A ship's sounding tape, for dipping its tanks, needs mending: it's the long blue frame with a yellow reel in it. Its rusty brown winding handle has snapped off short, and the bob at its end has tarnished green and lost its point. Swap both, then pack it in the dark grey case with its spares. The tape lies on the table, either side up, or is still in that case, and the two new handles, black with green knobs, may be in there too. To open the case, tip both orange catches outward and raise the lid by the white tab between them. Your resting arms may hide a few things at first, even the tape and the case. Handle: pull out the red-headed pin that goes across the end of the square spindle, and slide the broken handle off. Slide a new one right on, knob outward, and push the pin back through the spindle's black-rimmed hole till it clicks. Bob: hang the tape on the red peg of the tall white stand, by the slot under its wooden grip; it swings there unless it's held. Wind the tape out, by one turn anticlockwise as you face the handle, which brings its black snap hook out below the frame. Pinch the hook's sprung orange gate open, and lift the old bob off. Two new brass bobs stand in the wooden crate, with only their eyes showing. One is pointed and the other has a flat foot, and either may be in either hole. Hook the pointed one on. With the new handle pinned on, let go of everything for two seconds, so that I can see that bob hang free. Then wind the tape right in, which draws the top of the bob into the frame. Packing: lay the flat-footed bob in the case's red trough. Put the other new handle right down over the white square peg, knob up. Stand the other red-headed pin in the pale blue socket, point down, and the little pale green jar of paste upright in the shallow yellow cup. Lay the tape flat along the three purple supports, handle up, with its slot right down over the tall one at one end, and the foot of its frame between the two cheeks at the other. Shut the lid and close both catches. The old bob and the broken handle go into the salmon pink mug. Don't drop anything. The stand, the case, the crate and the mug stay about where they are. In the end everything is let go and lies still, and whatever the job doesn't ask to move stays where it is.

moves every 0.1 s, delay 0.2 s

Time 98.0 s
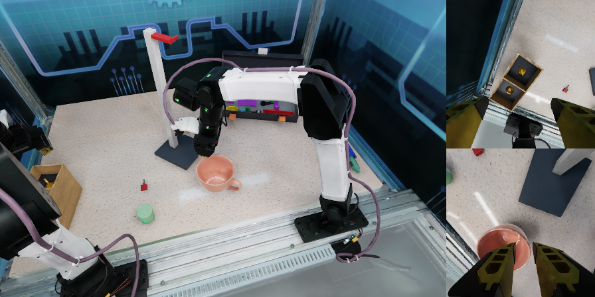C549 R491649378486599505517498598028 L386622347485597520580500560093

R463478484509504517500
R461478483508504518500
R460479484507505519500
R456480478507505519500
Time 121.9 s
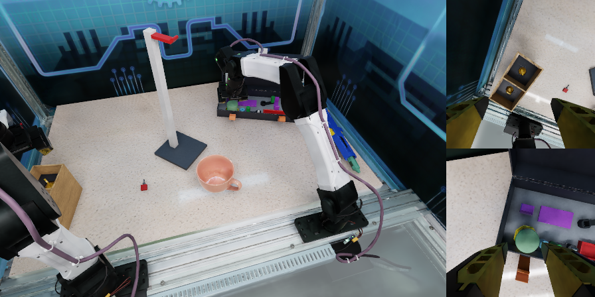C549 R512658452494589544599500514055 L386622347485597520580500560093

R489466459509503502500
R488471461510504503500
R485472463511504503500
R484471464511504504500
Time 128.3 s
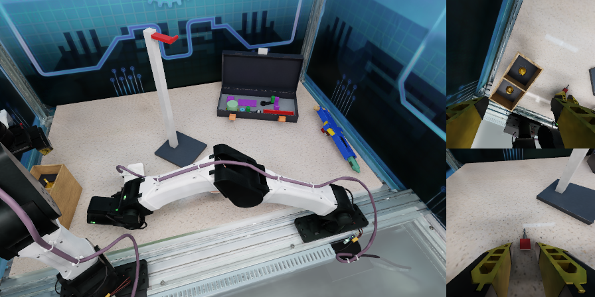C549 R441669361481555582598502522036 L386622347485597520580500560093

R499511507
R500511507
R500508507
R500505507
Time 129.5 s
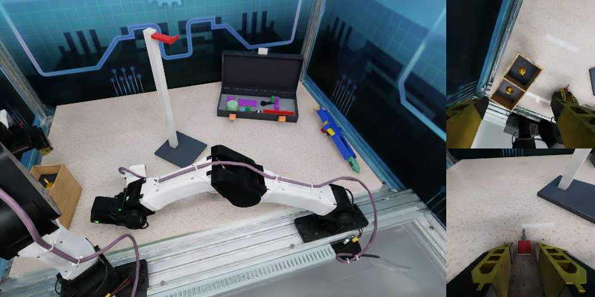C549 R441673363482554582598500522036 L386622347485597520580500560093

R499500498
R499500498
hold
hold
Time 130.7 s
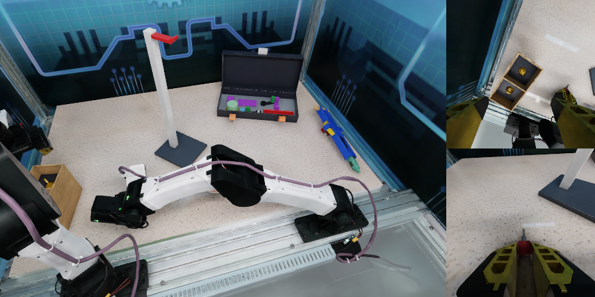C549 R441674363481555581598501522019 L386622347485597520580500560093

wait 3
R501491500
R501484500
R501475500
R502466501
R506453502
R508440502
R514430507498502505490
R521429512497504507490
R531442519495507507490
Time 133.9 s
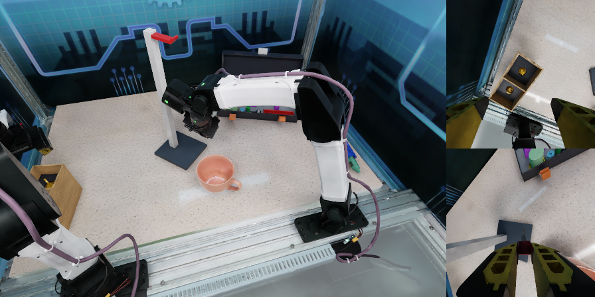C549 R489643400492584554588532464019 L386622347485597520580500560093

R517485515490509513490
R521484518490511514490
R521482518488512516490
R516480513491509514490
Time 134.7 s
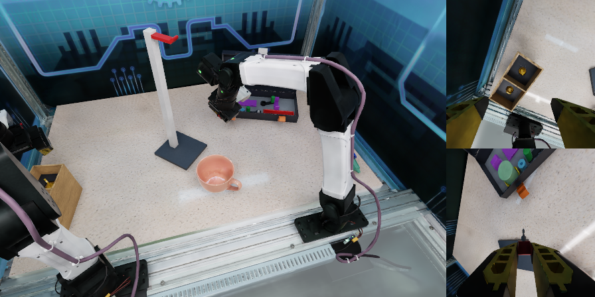C549 R504644414487592538569535437019 L386622347485597520580500560093

R521487527485516518490
R517496524483515517490
R514503523481514517490
R514504523481514517490
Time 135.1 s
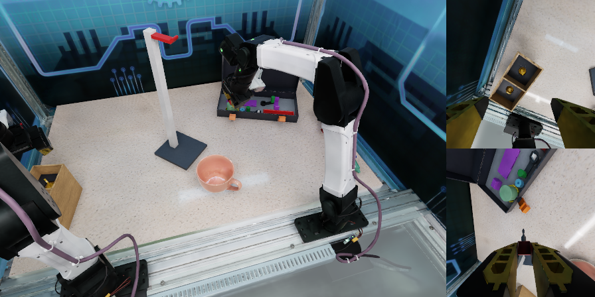C549 R513639426479592532550538422019 L386622347485597520580500560093

R513502523481515517490
R511501522482515518490
R509502521482515518490
R509504520481515518490
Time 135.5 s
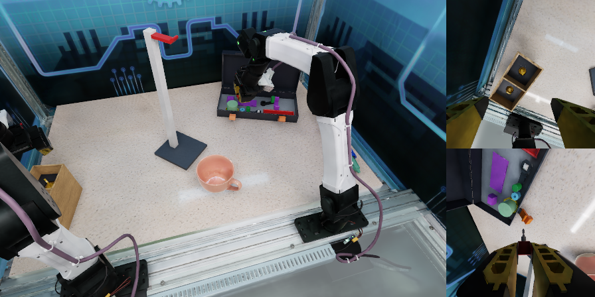C549 R520642436470593521531530410019 L386622347485597520580500560093

R506507520481515518490
R504509519481516518490
R501509514482514517490
R498507511483513515490
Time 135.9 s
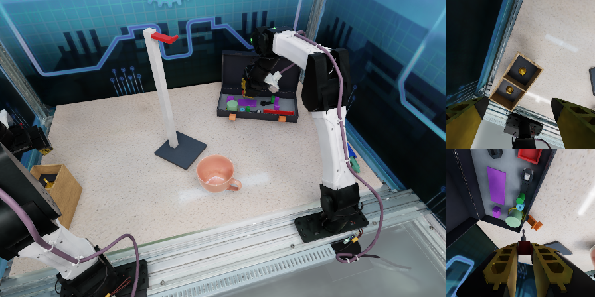C549 R525646446460591513512520403019 L386622347485597520580500560093

R496505508486511514490
R496503506487509512490
R497504502490507510490
R497505501492505508490
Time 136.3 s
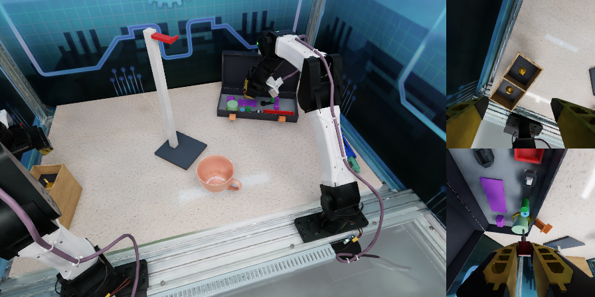C549 R526651452451587508499508400019 L386622347485597520580500560093

R497505498494503507490
R497508497495502506490
R497511498495502505490
R498511499496502504490
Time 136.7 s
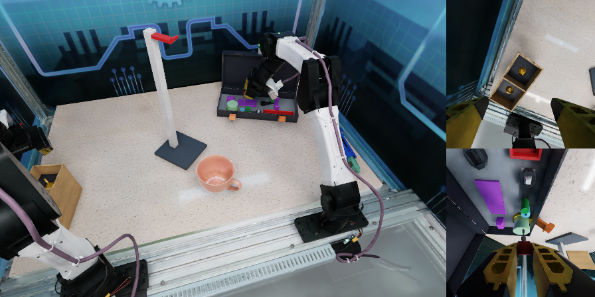C549 R526652453448585505495503400019 L386622347485597520580500560093

R497509502498502505490
R498508501498502505490
R498505501498502505490
R497499503499501505490
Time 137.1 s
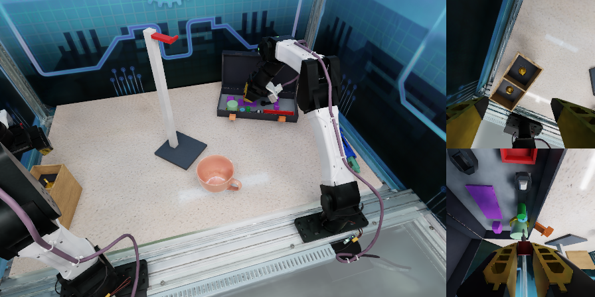C549 R526656452448586503494501400019 L386622347485597520580500560093

R497497503500501505490
R497497503499501505490
R497497502499501505490
R498497502499501504490
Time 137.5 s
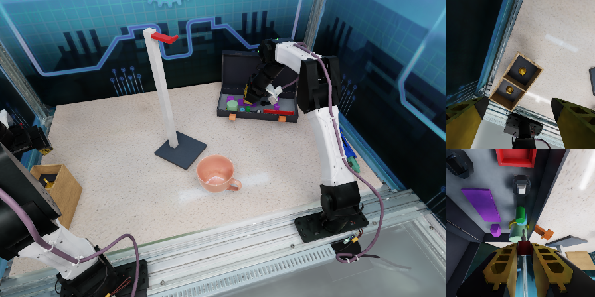C549 R526657452448585503494500400019 L386622347485597520580500560093

R498498502
R498499501
hold
hold
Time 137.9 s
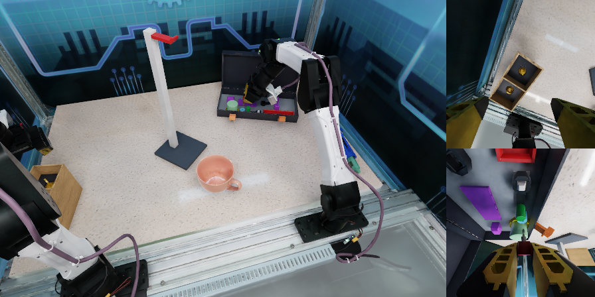C549 R526657452445584503493499400019 L386622347485597520580500560093

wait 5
R500501501
R500503501
R500506501
R500508501
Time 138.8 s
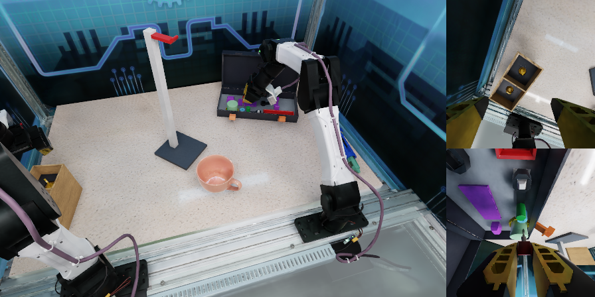C549 R526657452445583503493499400019 L386622347485597520580500560093

R501510500
R501511499
R501510498
R502509497
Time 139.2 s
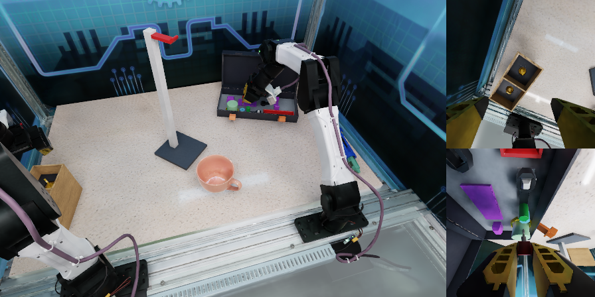C549 R525657453444583504493500400019 L386622347485597520580500560093

R502509496
R502509495
R502509495
R502509495
R502508495
R502505496
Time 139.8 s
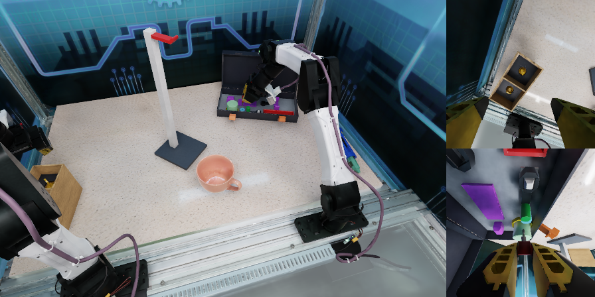C549 R525658453444583505493501400019 L386622347485597520580500560093

R501502499
hold
hold
hold
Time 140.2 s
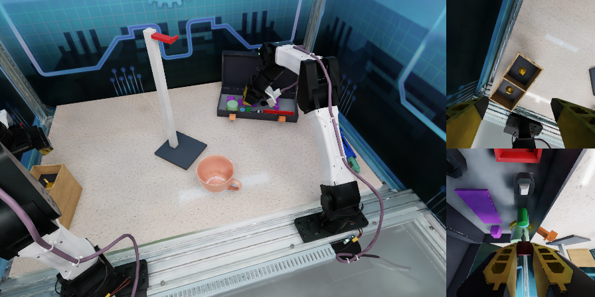C549 R526660452445583503493499400019 L386622347485597520580500560093

R501502500
R501503500
R501504500
R501505500
R501505500
R501506500
R501505501
R501505501
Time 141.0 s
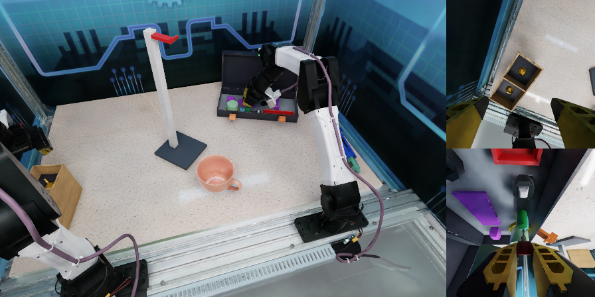C549 R526661452445583503493499400019 L386622347485597520580500560093

R500505501
R501507501
R501507501
R501507501
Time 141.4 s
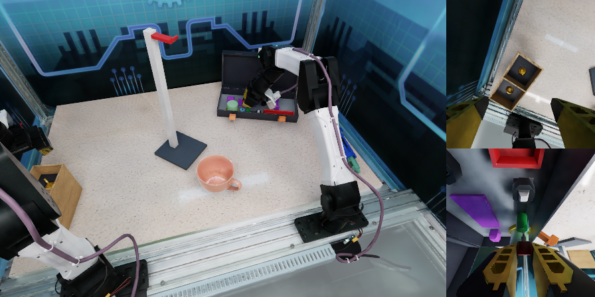C549 R526662452445583503493499400019 L386622347485597520580500560093

R501506500
R501505500
R501503500
R501502500
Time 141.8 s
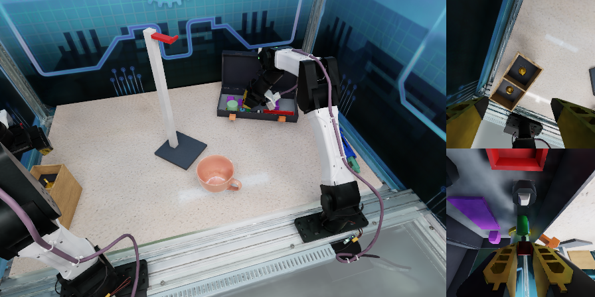C549 R526664452445583503493499400019 L386622347485597520580500560093

hold
hold
hold
hold
hold
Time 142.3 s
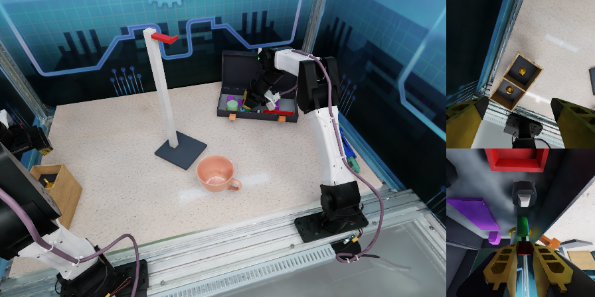C549 R526664452444583503493499400019 L386622347485597520580500560093

hold
R501500500500500499514
R501500500500500499513
R501500500500500499511
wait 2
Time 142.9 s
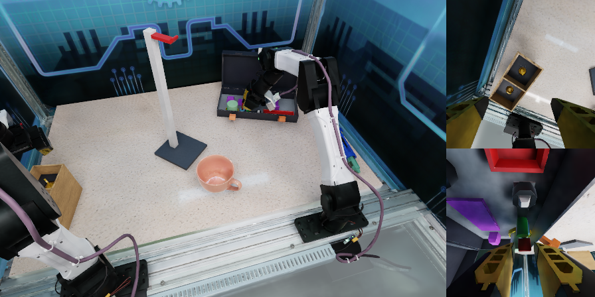C549 R526664452445583503493499400031 L386622347485597520580500560093

hold
hold
hold
hold
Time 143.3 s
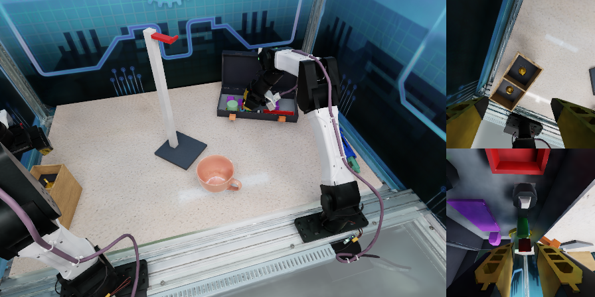C549 R526664452445584503493499400031 L386622347485597520580500560093

hold
R499494501
R499488501
R499482500
R500478498
R502473494
R503467492498498498500
R511470482498493494500
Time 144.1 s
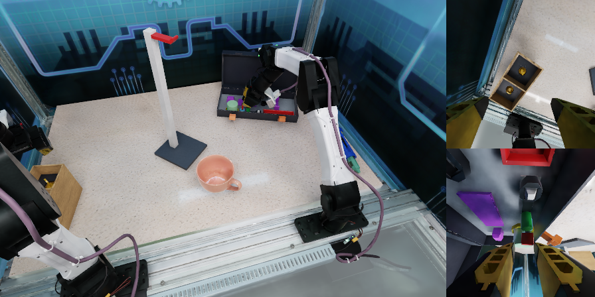C549 R526661454445583505493501400031 L386622347485597520580500560093

R519474473498488489500
R526486461496483485500
R530484457497481482500
R531478459499479482500
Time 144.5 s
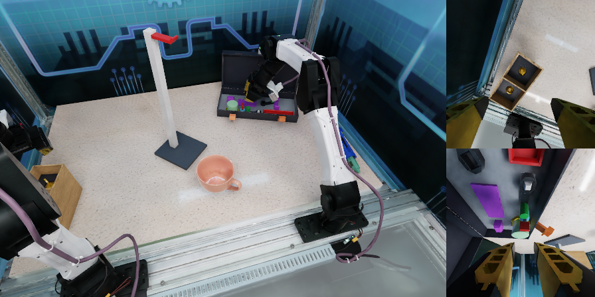C549 R528655451449586501499501400031 L386622347485597520580500560093

R532473460500477482500
R532470460501477482500
R532469460501476482500
R532471460501476481500
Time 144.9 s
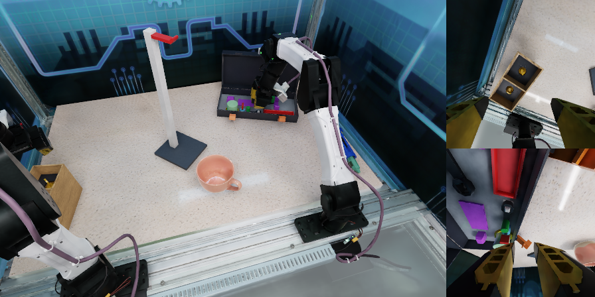C549 R536656443465593490518496402031 L386622347485597520580500560093

R532475460500476481500
R533478461499476480500
R531479462499476480500
R529479464500475480500
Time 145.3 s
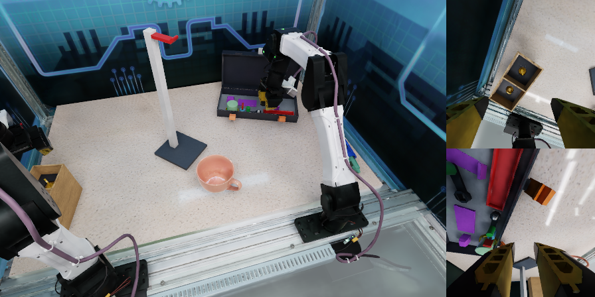C549 R546653435483598486536493407031 L386622347485597520580500560093

R529479465501475481500
R529479468501475481500
R530479472502476481500
R529481477503476480500
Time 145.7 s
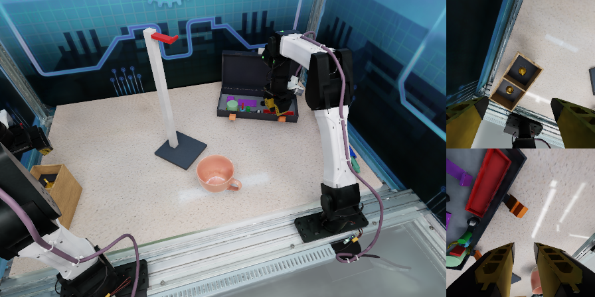C549 R554653426504598482553483417031 L386622347485597520580500560093

R529482478503475480500
R528483482504475481500
R528484484505475481500
R528484487506475481500
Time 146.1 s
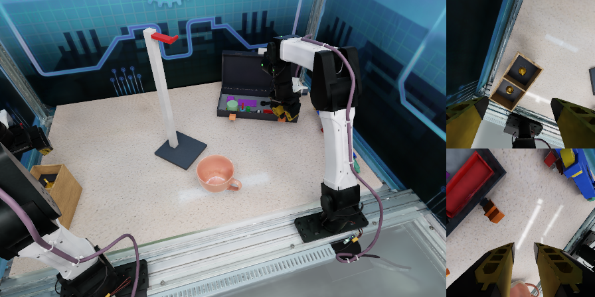C549 R562652418525595483566470431031 L386622347485597520580500560093

R527484488506475481500
R526485491506475481500
R526486492506475481500
R526486494506476481500
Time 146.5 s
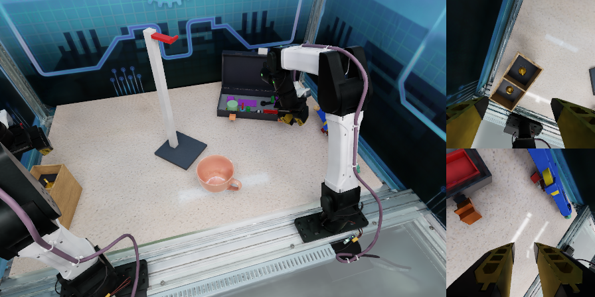C549 R570653412543590490574459446031 L386622347485597520580500560093

R526486494506475481500
R525486497506475481500
R525487497506475481500
R523488500507475480500
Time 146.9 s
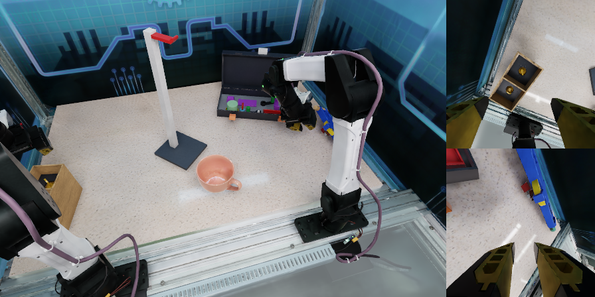C549 R578654407558582500576446463031 L386622347485597520580500560093

R523488500507475480500
R522489502507476480500
R522489505508476480500
R520490508508476481500
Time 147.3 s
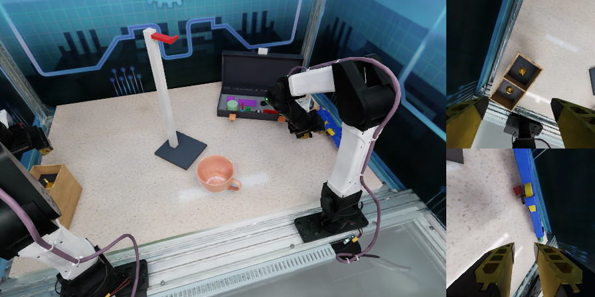C549 R586656403569571514573434481031 L386622347485597520580500560093

R519490510508477481500
R515488512509480484500
R513487513509483485500
R512487515509487488500
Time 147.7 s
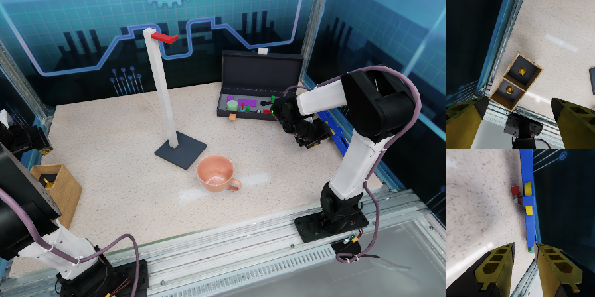C549 R592659401574561530564423498031 L386622347485597520580500560093

R511488514509490490500
R508486513509494493500
R506486512510497495500
R506486511510499496500
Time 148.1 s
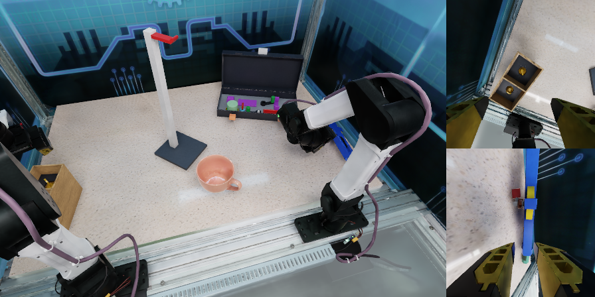C549 R595661402574554540556418507031 L386622347485597520580500560093

R507489509509500497500
R508492507508500497500
R508494506507500497500
R506494505506500497500
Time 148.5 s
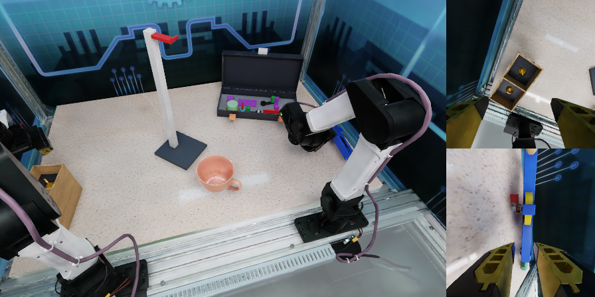C549 R597661404574552544555417506031 L386622347485597520580500560093

R504493504506501498500
R503493503505501498500
R503493501505501498500
R503493501505501498500
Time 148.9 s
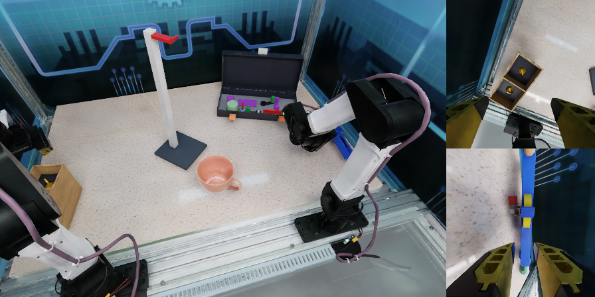C549 R598662405574551545554416506031 L386622347485597520580500560093

R503493500505501498500
R503493500504501498500
R503493500503501499500
R502493501503501499500
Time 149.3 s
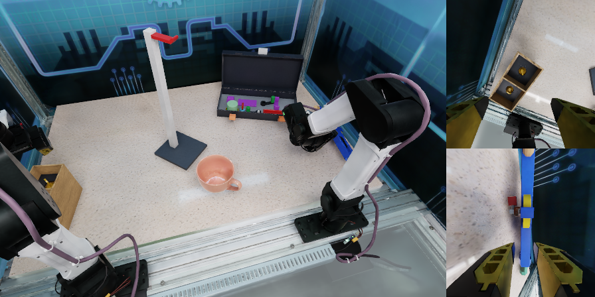C549 R598662405574549546553416505031 L386622347485597520580500560093

R501495501
R500496500
hold
hold
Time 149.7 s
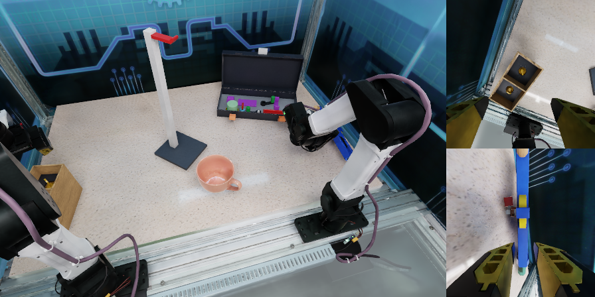C549 R599660406575547546552415502031 L386622347485597520580500560093

hold
hold
hold
R504505502500500500507
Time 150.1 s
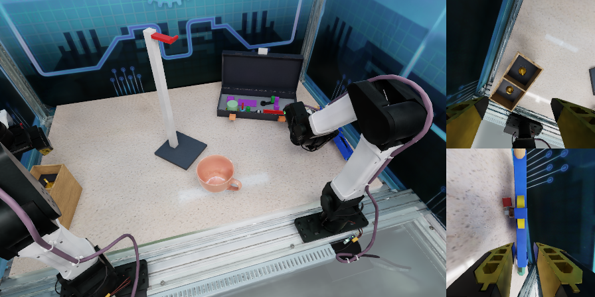C549 R599660406575547546552415501031 L386622347485597520580500560093

R509509505500500500507
R514512508
R514515511500499500500
R507513511
R504513512500497501500
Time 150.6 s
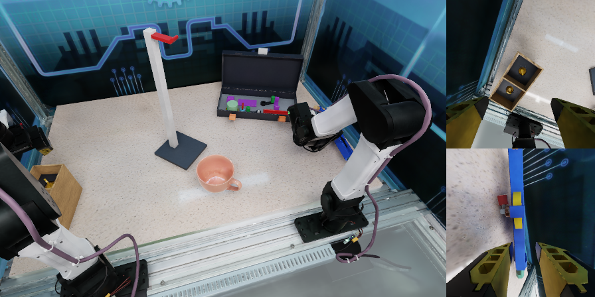C549 R602661406577545545551414499038 L386622347485597520580500560093

R503511513500497502500
R503511510499497502500
R502511509499497502500
R502512509499497502500
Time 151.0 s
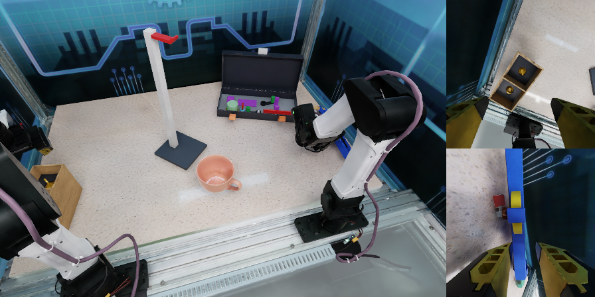C549 R605662408578544545550413498038 L386622347485597520580500560093

R502513508499497502500
R503513508498497503500
R504513508498497503500
R503511509499497503500
